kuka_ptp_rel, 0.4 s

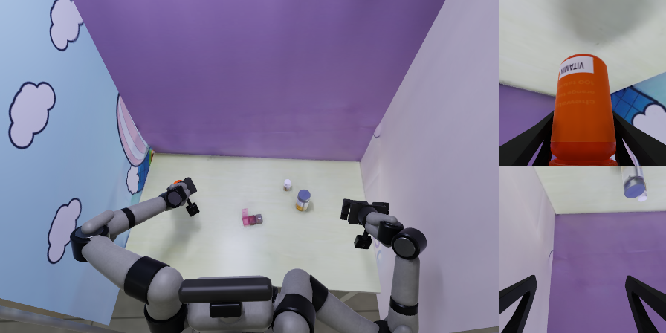R joints 46 67 109 -127 -29 -83 -48, 305 -401 350, 74 -9 -67, 12 99 0, 89. L joints -67 54 -85 -103 -57 7 -57, 492 246 131, 49 30 -82, -53 85 0, 53. Camera -112 -50 1212, 55 0 -83, -1 -100 -1

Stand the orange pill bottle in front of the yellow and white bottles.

R: GRIP(89.9)
L: PTP_REL {A1 -2.22, A2 -1.55, A3 -2.28, A4 -5.80, A5 -1.11, A6 0.30, A7 -2.26}
L: GRIP(42.0)
